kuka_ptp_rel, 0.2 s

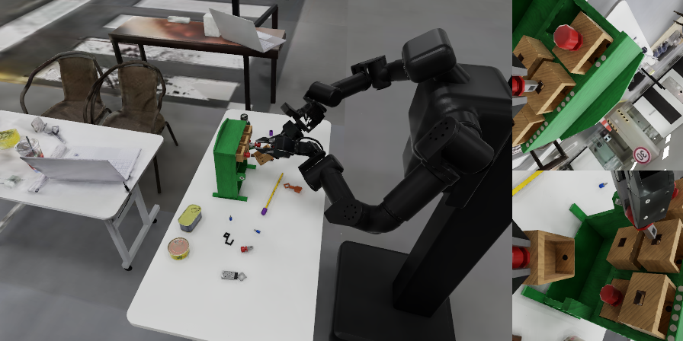R joints -36 -50 55 -108 -67 38 -17, 511 -119 148, 63 43 -65, 56 -83 0, 20. L joints -32 18 -68 -93 77 -30 47, 558 -27 224, 95 -19 -24, 4 -70 71, 20. Camera 330 950 1042, 17 -70 -69, -97 -24 0

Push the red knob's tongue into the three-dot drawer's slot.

R: GRIP(7.6)
L: PTP_REL {A1 -0.13, A2 -0.08, A3 0.09, A4 0.23, A5 0.15, A6 0.08, A7 -0.18}
L: GRIP(0.0)
